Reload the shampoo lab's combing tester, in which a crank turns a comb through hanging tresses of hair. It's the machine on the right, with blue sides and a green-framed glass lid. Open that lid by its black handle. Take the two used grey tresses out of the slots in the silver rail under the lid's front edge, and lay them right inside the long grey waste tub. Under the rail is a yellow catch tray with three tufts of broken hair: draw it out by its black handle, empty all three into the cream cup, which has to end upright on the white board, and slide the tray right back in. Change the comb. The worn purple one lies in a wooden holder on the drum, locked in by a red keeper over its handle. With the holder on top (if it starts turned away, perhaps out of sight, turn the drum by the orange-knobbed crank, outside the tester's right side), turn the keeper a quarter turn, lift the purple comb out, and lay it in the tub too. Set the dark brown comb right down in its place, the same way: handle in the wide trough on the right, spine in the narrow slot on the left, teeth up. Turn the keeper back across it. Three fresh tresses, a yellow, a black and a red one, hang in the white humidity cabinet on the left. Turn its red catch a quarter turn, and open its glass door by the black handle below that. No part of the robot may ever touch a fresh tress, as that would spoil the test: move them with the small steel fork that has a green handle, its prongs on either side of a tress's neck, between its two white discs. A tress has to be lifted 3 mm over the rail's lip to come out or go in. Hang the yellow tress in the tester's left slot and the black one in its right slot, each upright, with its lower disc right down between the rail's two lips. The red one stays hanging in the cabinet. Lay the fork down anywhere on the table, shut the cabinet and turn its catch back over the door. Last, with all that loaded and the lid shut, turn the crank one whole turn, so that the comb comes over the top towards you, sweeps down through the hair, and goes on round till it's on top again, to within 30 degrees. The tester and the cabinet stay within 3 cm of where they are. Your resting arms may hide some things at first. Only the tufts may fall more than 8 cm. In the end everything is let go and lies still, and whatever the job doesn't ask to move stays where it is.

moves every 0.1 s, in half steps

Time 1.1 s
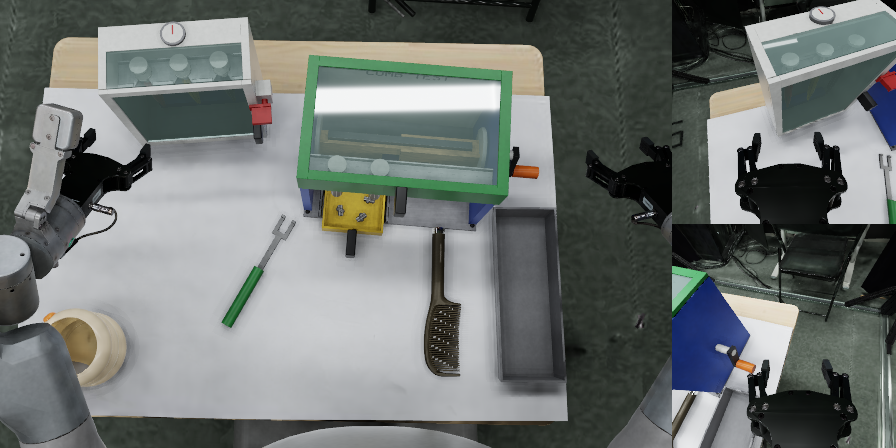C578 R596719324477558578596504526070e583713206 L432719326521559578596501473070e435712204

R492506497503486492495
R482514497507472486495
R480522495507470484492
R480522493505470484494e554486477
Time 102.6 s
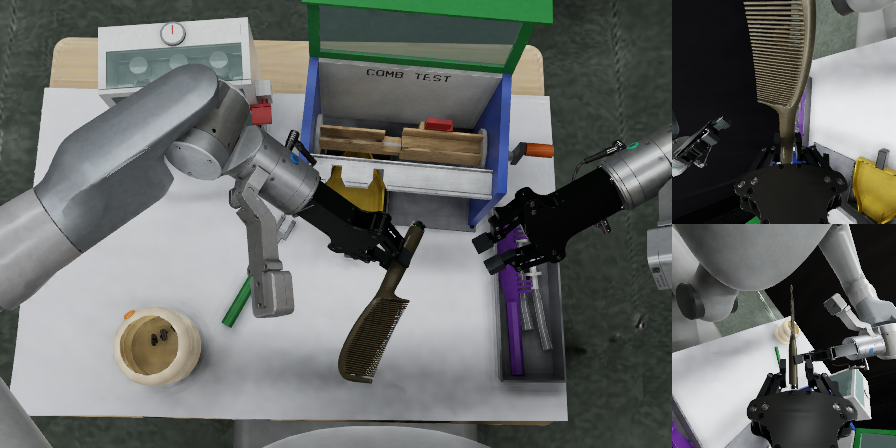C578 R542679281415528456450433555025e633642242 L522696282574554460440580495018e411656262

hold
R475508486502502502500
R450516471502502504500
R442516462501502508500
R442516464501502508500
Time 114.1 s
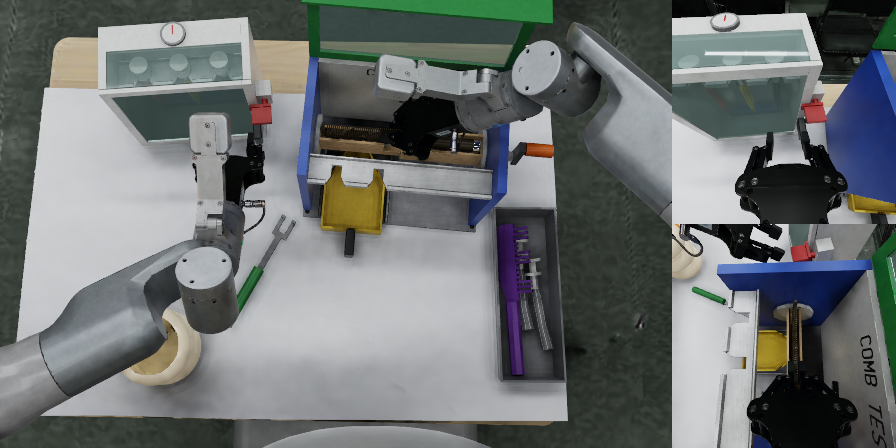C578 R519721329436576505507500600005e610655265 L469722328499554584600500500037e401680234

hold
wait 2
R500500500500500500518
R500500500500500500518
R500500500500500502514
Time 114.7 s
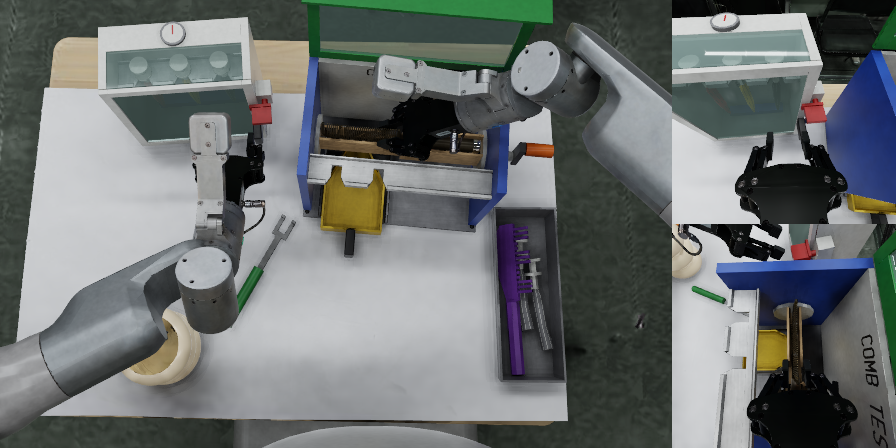C578 R519721329436577505508500600019e610654265 L469722328499554584600500500037e401680234

hold
hold
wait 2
R518470501
R536444498
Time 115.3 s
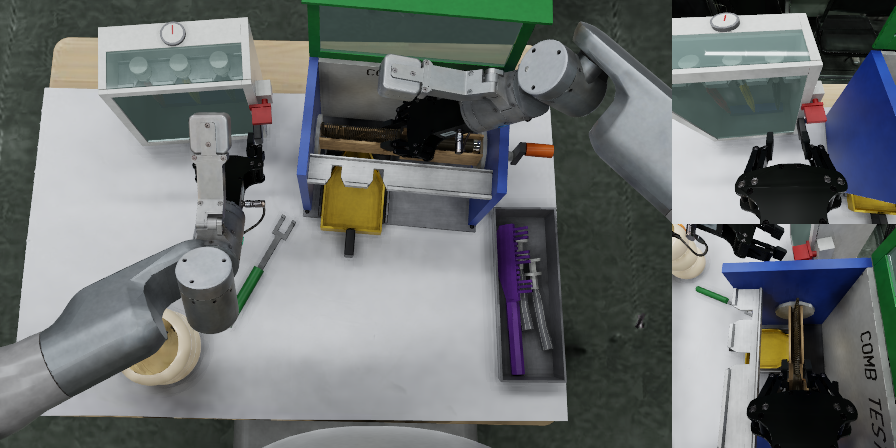C578 R521719329436576504507501600021e612653264 L469722328499554584600500500037e401680234

R556446508502500498505
R561466510500498496505
R559480512
R543486511
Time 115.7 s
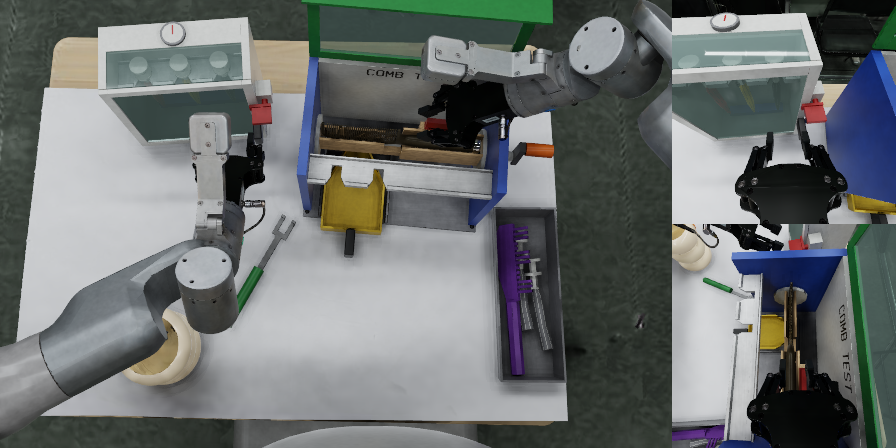C578 R532712330437577504506501600026e616649262 L469722328499554584600500500037e401680234

R529504512502504498500
R521516513
R517520511500504500500
R512516507e498516498
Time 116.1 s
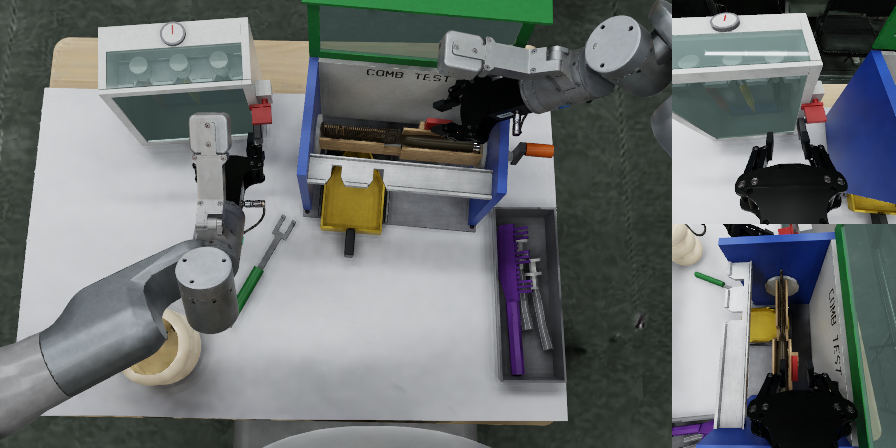C578 R536714333437577506509499600026e617650261 L469722328499554584600500500037e401680234

R504516504
R496514502
R492512499
R494512500
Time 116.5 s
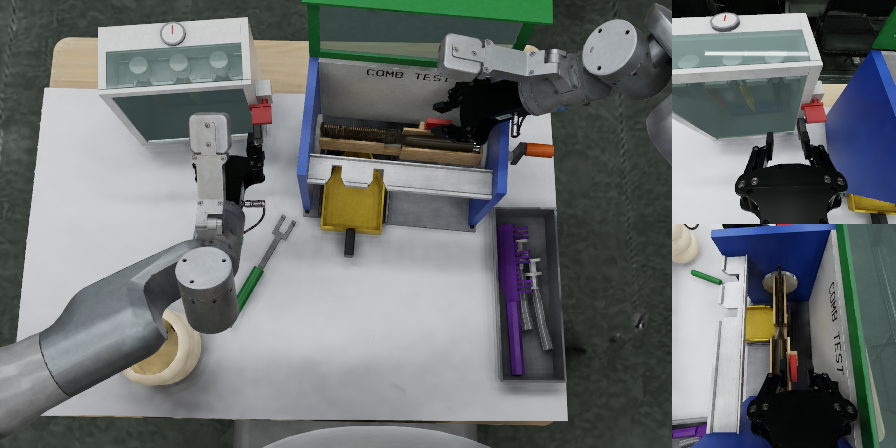C578 R536717333437577506509500600026e617652261 L469722328499554584600500500037e401680234

R494512500
R494512500
R496510500
R498506498500500500495
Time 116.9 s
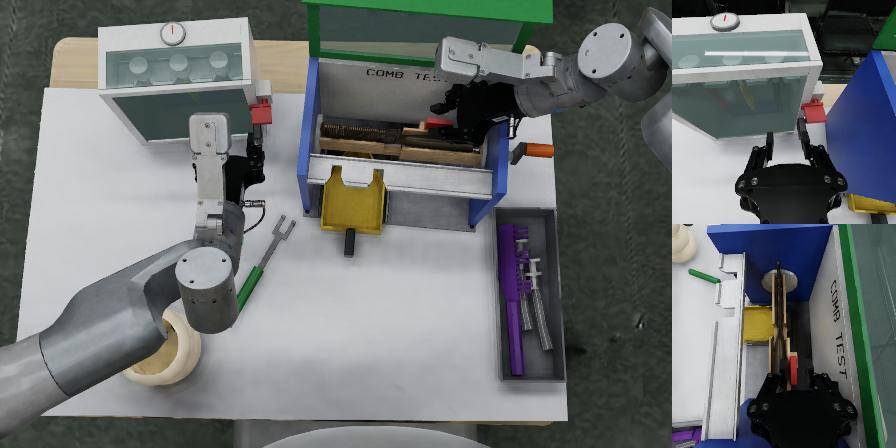C578 R536719333437577506510500600025e616653261 L469722328499554584600500500037e401680234

R498504498500500500495
R498502498500500500492
R500502500500500500492
R500500498498500500492
